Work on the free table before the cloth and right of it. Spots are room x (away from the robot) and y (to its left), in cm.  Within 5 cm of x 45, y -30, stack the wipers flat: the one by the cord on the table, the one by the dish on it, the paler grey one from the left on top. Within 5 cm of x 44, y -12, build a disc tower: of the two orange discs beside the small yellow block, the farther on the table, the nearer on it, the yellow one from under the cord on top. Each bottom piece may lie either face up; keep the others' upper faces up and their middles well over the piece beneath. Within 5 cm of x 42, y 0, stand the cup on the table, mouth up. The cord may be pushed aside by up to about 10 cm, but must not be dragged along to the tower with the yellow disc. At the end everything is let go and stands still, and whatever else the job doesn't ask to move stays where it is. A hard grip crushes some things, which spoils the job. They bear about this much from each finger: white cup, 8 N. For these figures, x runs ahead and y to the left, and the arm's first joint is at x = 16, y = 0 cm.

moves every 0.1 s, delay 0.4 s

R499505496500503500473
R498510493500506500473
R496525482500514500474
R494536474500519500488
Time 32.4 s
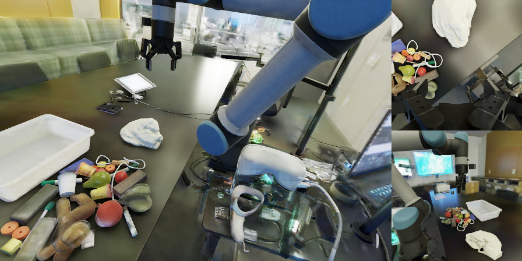C531 R475553427501600497585501553085

R491552462501528499500
R490559457501532499500
R490565453501535499500
R490566453500535499500
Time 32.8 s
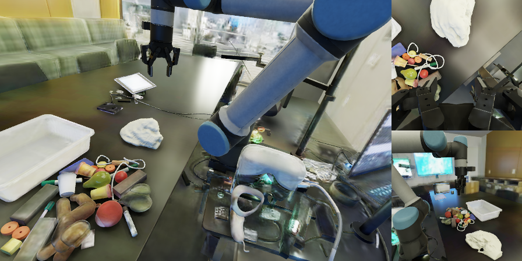C531 R474557424501600497590501544058

R490566453500535499500
R490567453500536499500
R492562457501536499500
R494557461501537499500
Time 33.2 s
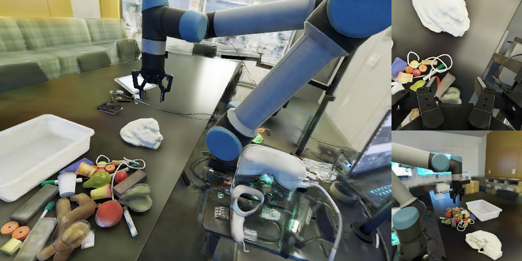C531 R470578409500600498600501505058

R496555468501526499500
R496557470500514499500
R497556476500503498500
R499554479
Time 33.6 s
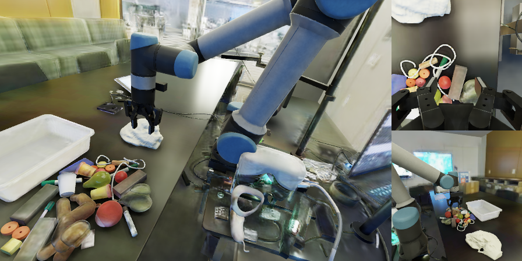C531 R466600393499600499592501461058

R501540487
R503529491
R503513496
R504508498
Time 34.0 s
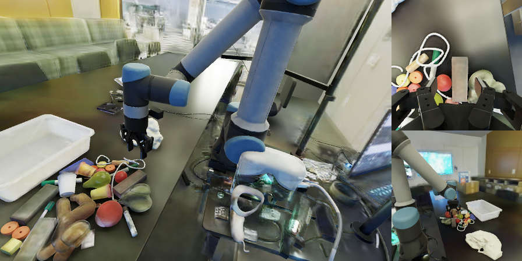C531 R463619383499600500583501445058

R504502499
R504502499
R504502499
R504502499
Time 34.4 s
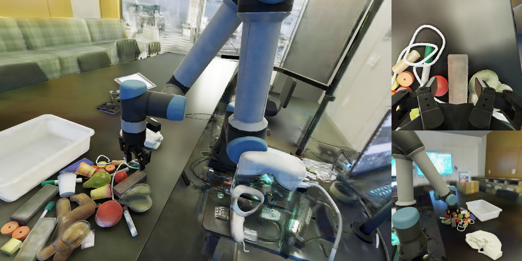C531 R462628381500600500583500445058

R503501500
R502501500
hold
hold
hold
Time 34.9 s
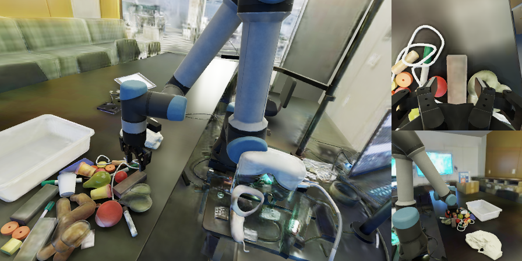C531 R463628380500600500583500445058

R502507502
R503513505
R505527508
R505535509
R504537506
R501531503
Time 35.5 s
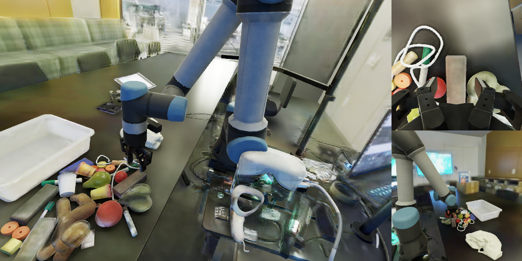C531 R464630381500600500583500445058

R500519501
R500512501
R500504501500500500460
R500502501500500500460
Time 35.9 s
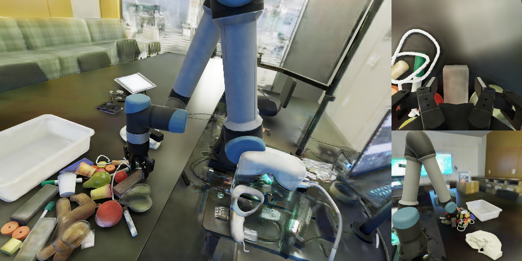C531 R465641383500600500583500445058

R500499501500500500460
R500499501500500500460
R500499501500500500460
R499499501500500501460
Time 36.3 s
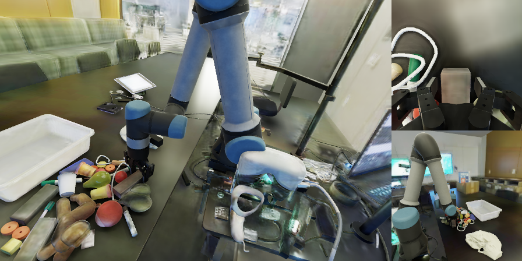C531 R465645383500600500583500445049

R499499501500500501460
hold
hold
R500493500
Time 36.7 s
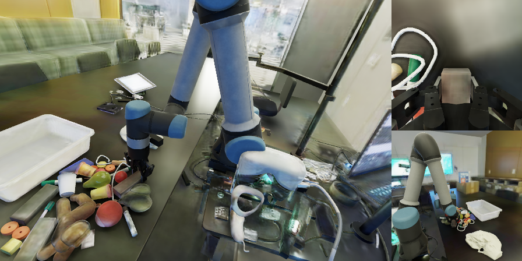C531 R465645383501600500583500445040

R500487500
R502469499
R503456499
R505441503
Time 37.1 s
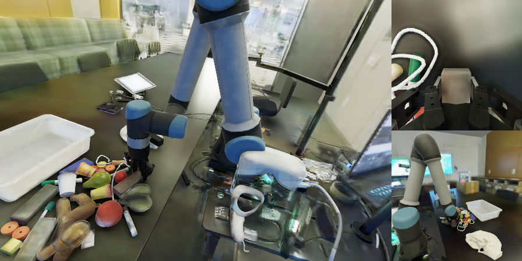C531 R465645383500600500583500445040

R506438507
R511443525500497500490
R515452541500495500490
R521470561500492501490
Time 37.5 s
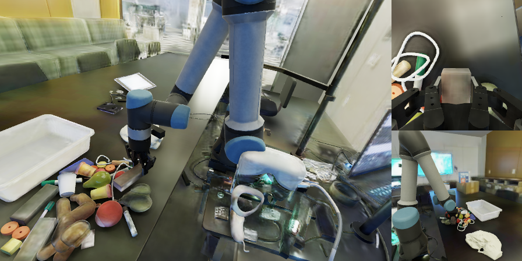C531 R467633383500600500583500445040

R524483569500491501490
R526493575500490500490
R525493575500491500490
R526494575500491500490
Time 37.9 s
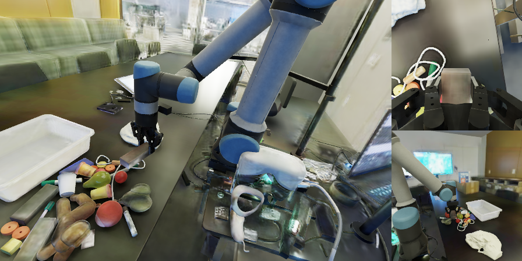C531 R471614393501600500586500448039

R526495575500491500490
R527499575500490500490
R527502575500490500490
R526508573500492500490
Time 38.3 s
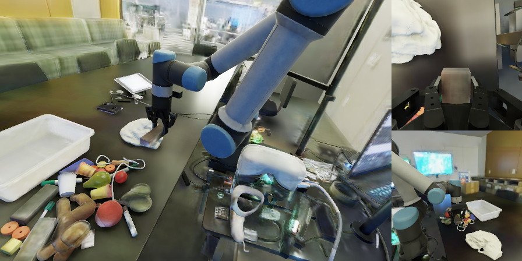C531 R480610420500600500591500459040

R524512571500494500490
R523518568
R522520567
R521525564
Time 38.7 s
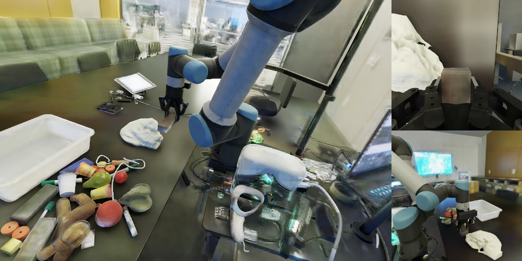C531 R489610447500600500595500470040

R521529563
R521532562
R521533562
R519530556
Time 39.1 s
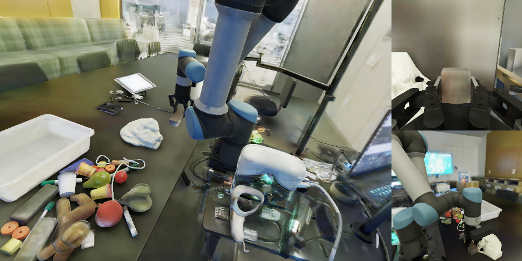C531 R497617472500600500596500474040

R517528551
R512520536
R508514525
R503506511
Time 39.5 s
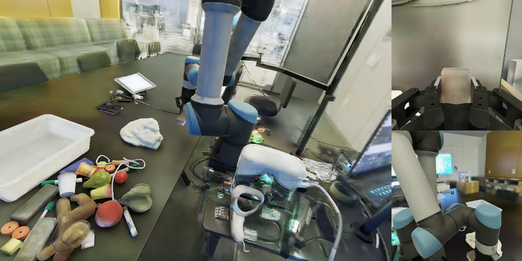C531 R505628494500600500596500474040

R501503506
R500501502
hold
hold
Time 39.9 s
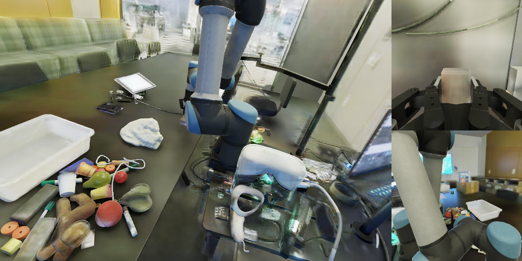C531 R509634505500600500596500474040

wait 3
R501506504
R503513507
R504519508
R504519506
R502517504
R501514502
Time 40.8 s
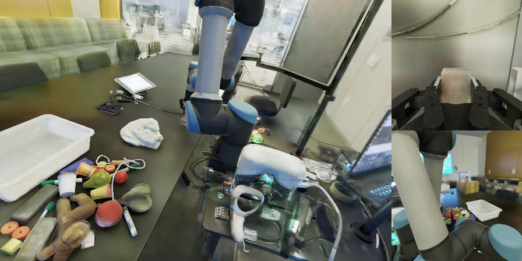C531 R509636507500600500596500474040

R500508501500500500518
R500503500500500500518
R500500500500500500518
R500500500500500500514
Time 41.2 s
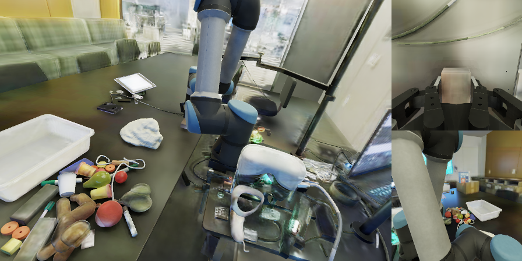C531 R510643509500600500596500474040

hold
hold
hold
R499493498
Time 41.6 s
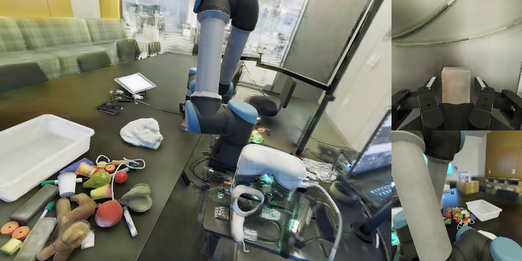C531 R510644509500600500596500474057

R498487496
R496468490
R494455485
R489440472
R484437462
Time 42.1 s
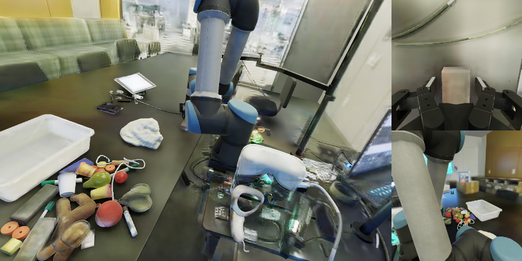C531 R510643509500600500596500474058

R477449444
R472464434
R469479425
R468483425
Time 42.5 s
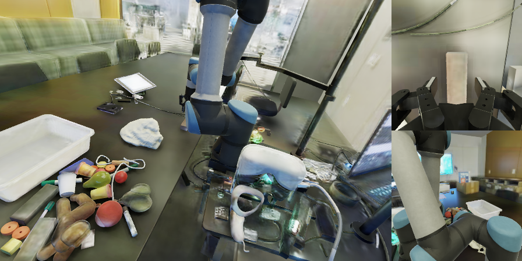C531 R508627503500600500596500474058

R467488424
R466489424
R464491425
R463492425
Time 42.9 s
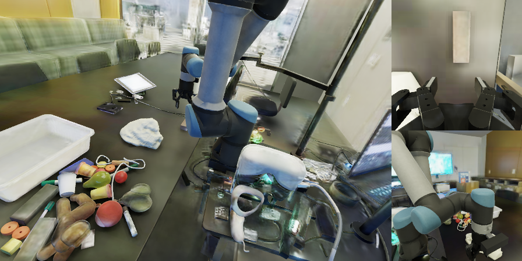C531 R498614480500600500596500473058

R460495427503500499500
R458497428505499498500
R455499431509499498500
R453500433511498497500
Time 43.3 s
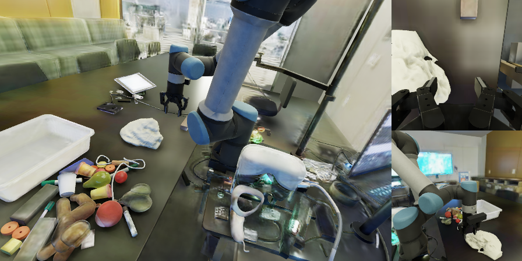C531 R486610453500600500596500474058

R451501435512498498500
R450502436511498497500
R449503436510498498500
R449503436510498498500
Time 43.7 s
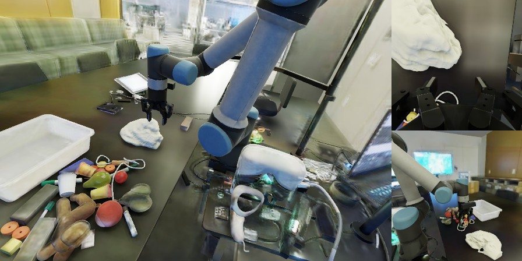C531 R471609427502600507597500474058

R449503436510498498500
R450503436510498497500
R449504436510499497500
R450504436510498498500
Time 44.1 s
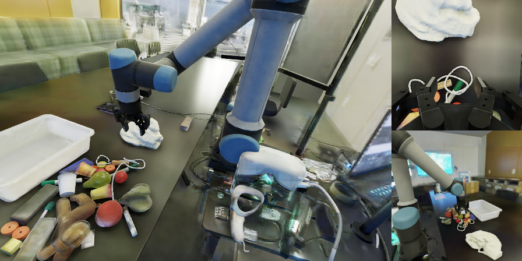C531 R453609404504598521597501477058

R450504435510498498500
R450503435510498498500
R450503435510499497500
R450504436510498497500
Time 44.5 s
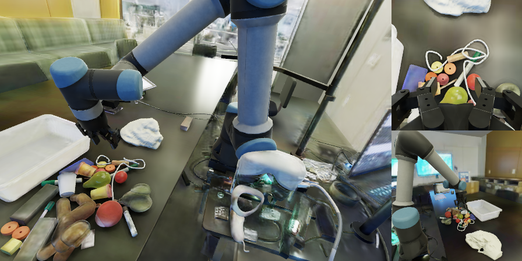C531 R435611381507594533598501479058

R452506438512498497500
R453509439514497497500
R459517447510498498500
R464525453504499499500
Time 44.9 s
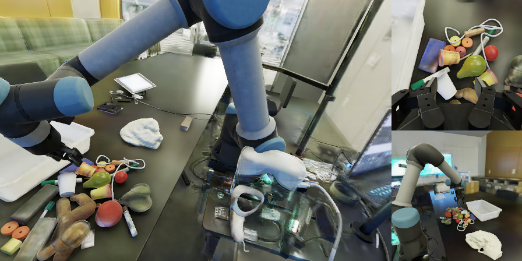C531 R416612358508589545598500481058

R472534463
R476538467
R485532478
R491523485
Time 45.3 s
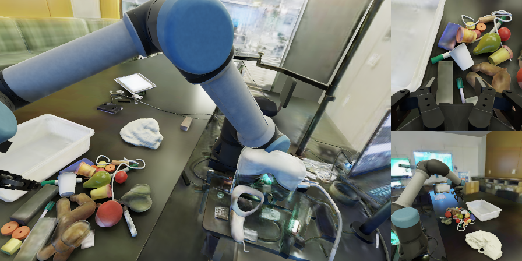C531 R400616337510582557599500484058

R498511493
R500506496
R502501498
R502501498
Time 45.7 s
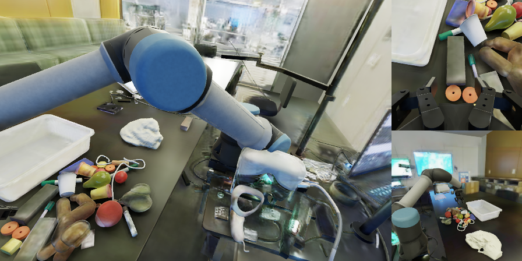C531 R392628327510582556599500483058

R502501498
R502501498
R502501499
hold
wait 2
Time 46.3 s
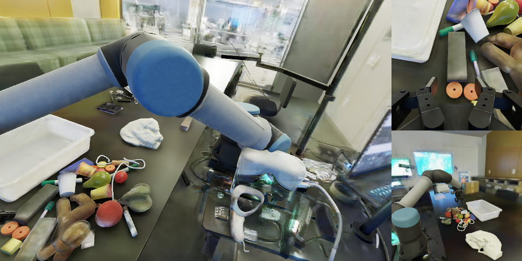C531 R391629326510582557599500483058

hold
R500506502
R501513503
R502525509500499500500
R503533515
R502532519
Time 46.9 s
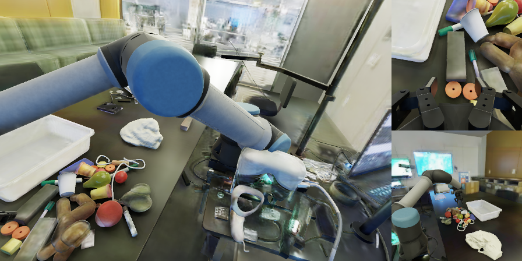C531 R392630326510582557599500483058

R502525518
R501515513
R500510509
R499504505500500500460
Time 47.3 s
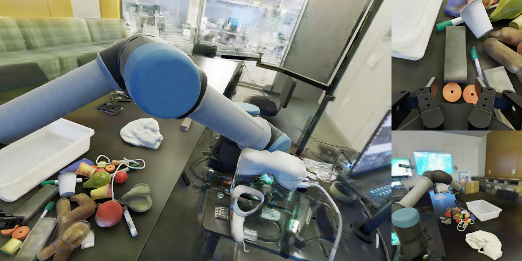C531 R393638328509582557599500484058

R499502504500500500460
R499500503500500500460
R498498502500500500460
R499498502500500500460
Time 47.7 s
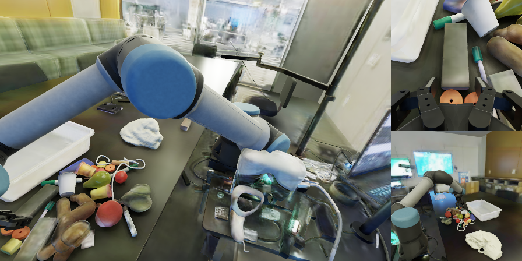C531 R393644332509582557599500484057

R499498502500500500460
R499499501
R498498501
R499498501
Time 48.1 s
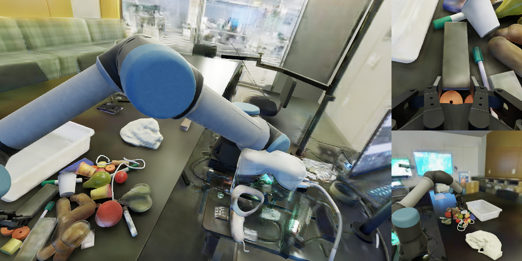C531 R393644332509582557599500485041

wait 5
R499493498496500501490
R499488497492500502490
R498479490492500502490
R498474485495500501490
R500460486
R503449491
R511441503
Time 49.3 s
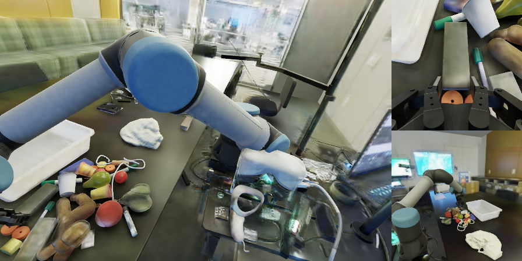C531 R393641332508585552599500485041

R517441511
R531458533500501500490
R540476549501501500490
R548492563502502499490
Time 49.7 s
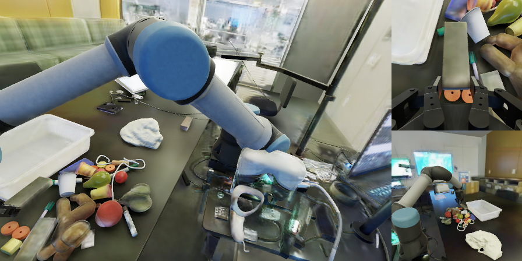C531 R393627329508586550599500484041

R548495564
R549496566501502500490
R549497566
R549496566501502500490
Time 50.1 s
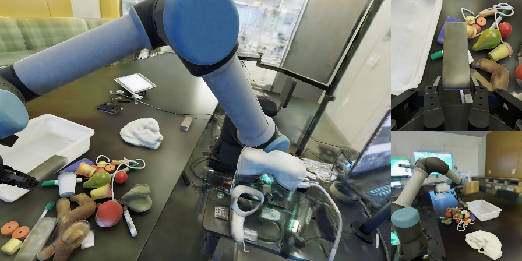C531 R404613342509586550599500483041

R549497565
R549497565502502499490
R549498566
R549497566502502499490
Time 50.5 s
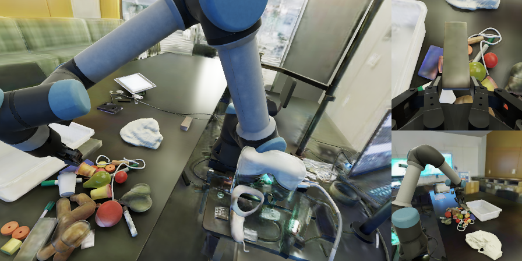C531 R421611366510586551598500481041

R550497566
R550497565501502500490
R550497566
R549497566501502500490
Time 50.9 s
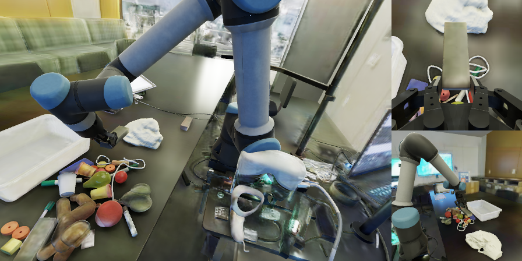C531 R439610390511584552598500480041

R549498566502501499490
R549498565502502499490
R550498565
R547502566501502500490
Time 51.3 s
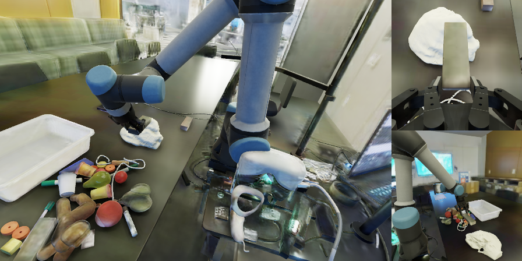C531 R456609414512584553597500478041

R545506567502502499490
R540513565
R537518563
R532526561
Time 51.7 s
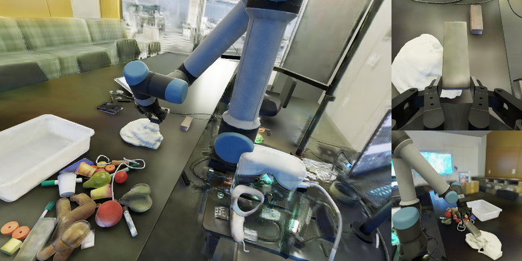C531 R473608438514583554597500476041

R528530561
R522532555
R518532549
R512525533
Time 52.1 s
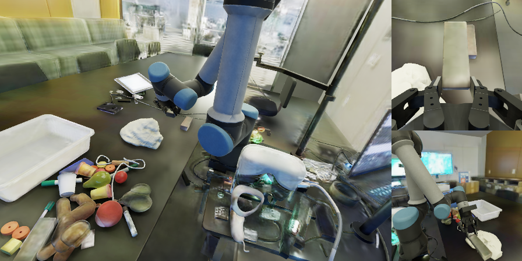C531 R486612463515582556597500474041

R508518522
R502509509
R501505504
R499502500
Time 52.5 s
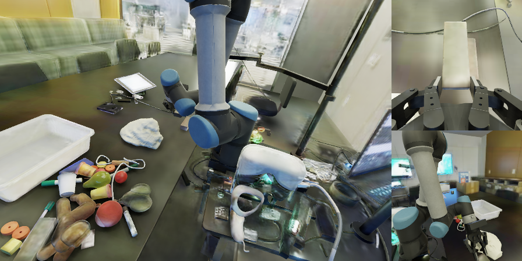C531 R494622482515582556597500474041

R500502499
R499502499
R500502499
hold
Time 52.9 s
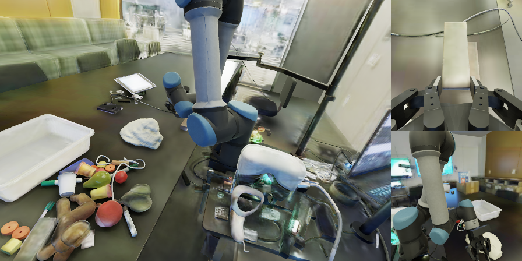C531 R495625487515582556597500474041

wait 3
R505504499
R509508499
R518515499500501500490
R523520500
R521520499
R513517499
R505513499
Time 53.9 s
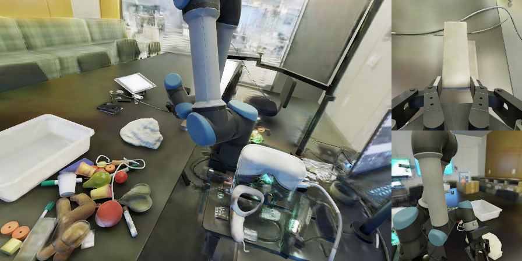C531 R497627486515582556597500474041

R503512500
R502507500500501500516
R501502501500501500516
R501499501500501500516
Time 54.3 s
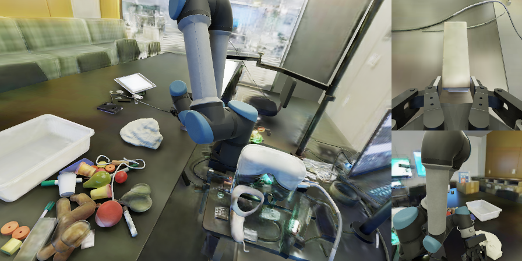C531 R503633486515582556596500473041

R500499501500500500513
hold
hold
hold
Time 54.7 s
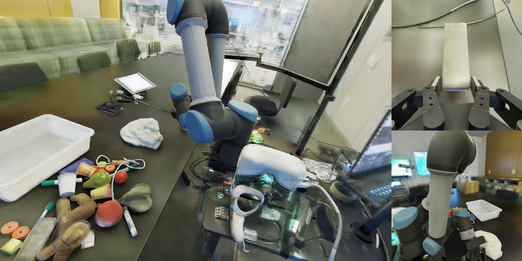C531 R504636486516582555596500472051

hold
R499493499
R498487496
R495470489
R494458483
R486446468
R481445457
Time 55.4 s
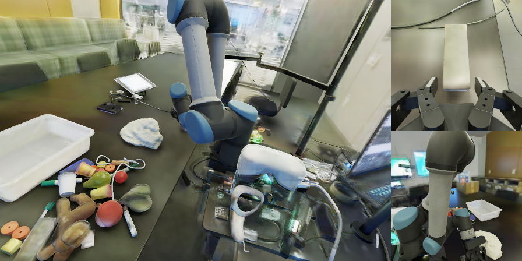C531 R503635486516582555596500472057

R472457441
R468470435
R464483429
R463486429
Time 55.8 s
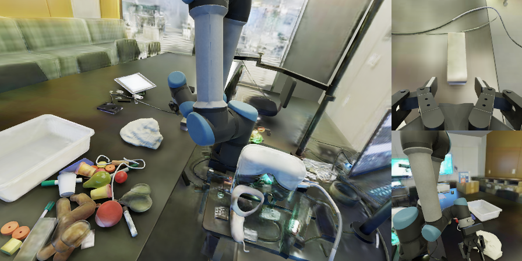C531 R500620478516582555596499472057

R463492428500499501500
R463494428499497501500
R464498427497495501500
R465500426496494500500
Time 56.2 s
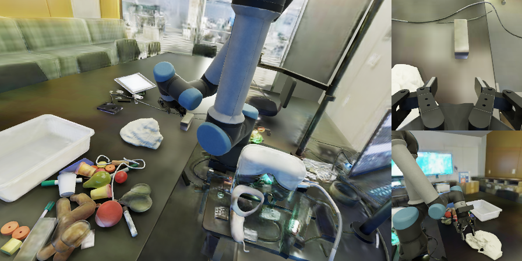C531 R489609455516582555596499472057

R465503426495494500500
R465504426496494500500
R465505426496494501500
R465505426496494501500
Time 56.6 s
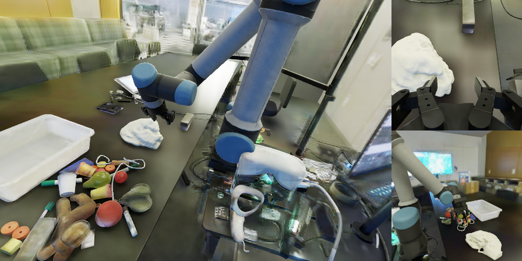C531 R478607432514583554597500475057

R465504426496494500500
R465504426496494500500
R466504425496494500500
R466505425496495500500
